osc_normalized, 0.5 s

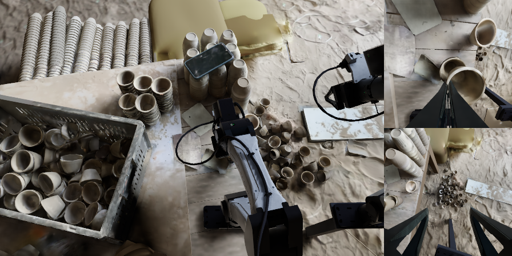R 300 -89 240, 48 15 -87, 31 -95 1, 77. L 201 221 96, 26 -11 -96, 18 -97 16, 5. Camera -140 333 914, 45 1 -89, -1 -100 -2

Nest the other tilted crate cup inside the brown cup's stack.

[0.000, 0.000, 0.000, 0.000, 0.000, 0.000, -0.59, 0.007, -0.001, -0.142, -0.002, 0.007, -0.005, 1.00]
